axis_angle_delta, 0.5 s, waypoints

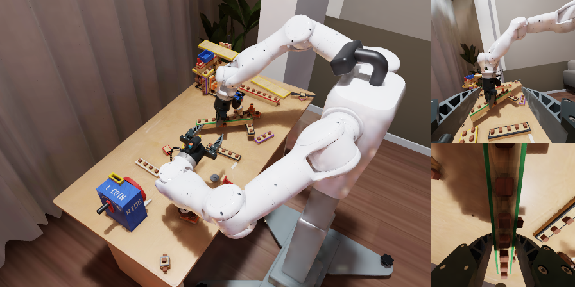R 532 -102 56, 15 14 -98, -63 78 1, 31. L 423 102 220, 4 -100 7, -98 -6 -17, 77. Camera -79 816 1036, 39 -58 -71, -83 -56 0

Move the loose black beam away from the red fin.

right position: -5.8 4.2 1.0; rotation: 0.05 -0.04 1.00 32.5; gripper: 0.0
left position: 0.0 0.0 0.0; gripper: 7.7
